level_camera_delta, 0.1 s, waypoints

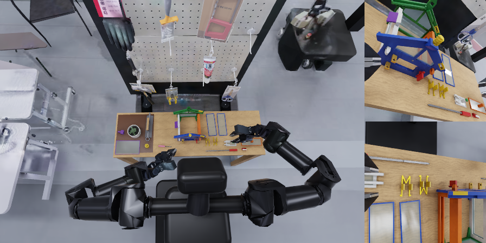R 310 1172 285, -53 85 -2, -3 0 100, 28. L -54 1170 208, 56 52 64, 42 48 -77, 1. Camera 1354, 0 95 32, 100 0 0

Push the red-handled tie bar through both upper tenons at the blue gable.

R523516478499499503499 L500499500500499500501
